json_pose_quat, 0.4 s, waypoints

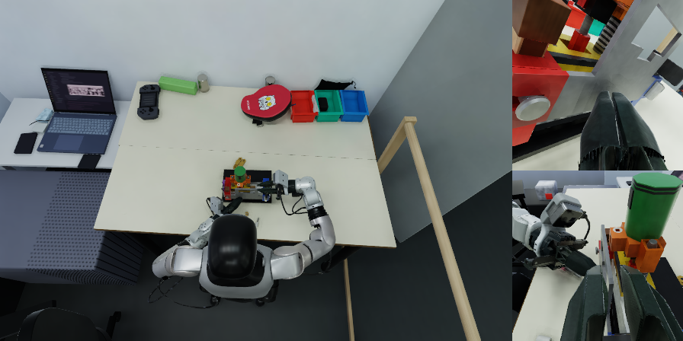R 293 -62 168, 4 96 -26, 100 -3 1, 13. L 280 16 78, 76 -65 0, -56 -66 50, 0. Camera -155 -40 1126, 48 0 -88, 3 -100 2
{"right": {"position": [0.293, -0.062, 0.168], "rotation": [0.419, -0.569, -0.554, -0.439], "gripper": 0.013}, "left": {"position": [0.280, 0.016, 0.078], "rotation": [0.406, 0.705, -0.064, 0.578], "gripper": 0.000}}

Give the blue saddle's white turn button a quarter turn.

{"right": {"position": [0.291, -0.069, 0.171], "rotation": [0.417, -0.572, -0.547, -0.446], "gripper": 0.012}, "left": {"rotation": [0.407, 0.705, -0.065, 0.578]}}
